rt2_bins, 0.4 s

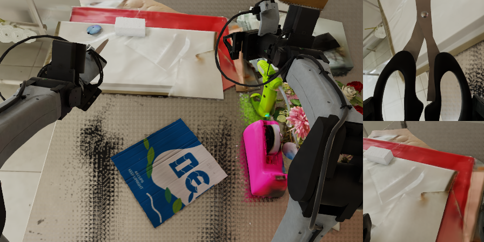R 587 -220 235, 81 39 -44, 40 -91 -8, 98. L 479 225 140, 70 25 -67, -29 -76 -58, 85. Camera 10 -3 714, 53 -9 -84, -1 -100 9

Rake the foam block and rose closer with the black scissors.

0 156 151 104 133 99 151 0 169 128 139 168 125 117 143
